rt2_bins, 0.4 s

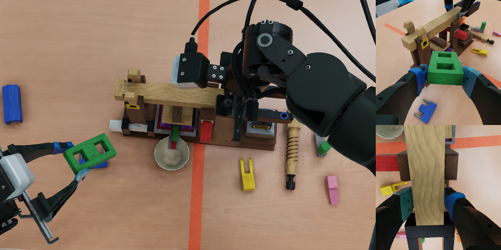R 320 -49 142, 4 18 -98, 100 -9 3, 28. L 204 167 192, 56 -78 -26, -82 -57 -6, 36. Camera 44 4 914, 29 1 -96, 3 -100 0

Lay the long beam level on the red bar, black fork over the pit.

0 129 128 124 128 128 128 255 128 128 128 128 128 128 255
